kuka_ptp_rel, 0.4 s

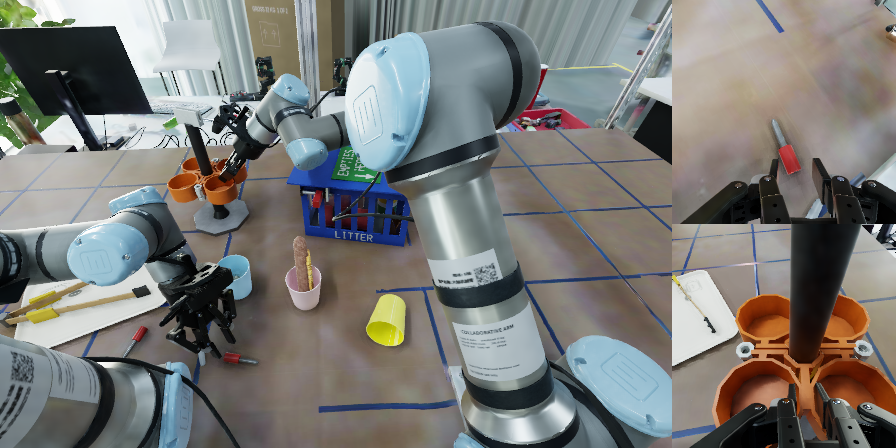R joints 116 -51 81 -150 -58 -46, 599 234 150, 11 66 -75, 99 -17 1, 22. L joints -84 -75 -149 -71 75 130, 178 184 47, -37 -30 -88, -82 54 16, 32. Camera -144 -25 651, 73 -3 -68, -6 -100 -2

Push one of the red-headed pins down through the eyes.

R: GRIP(0.2)
L: PTP_REL {A1 0.16, A2 -0.44, A3 -0.45, A4 0.94, A5 -0.23, A6 -0.48}
L: GRIP(32.1)
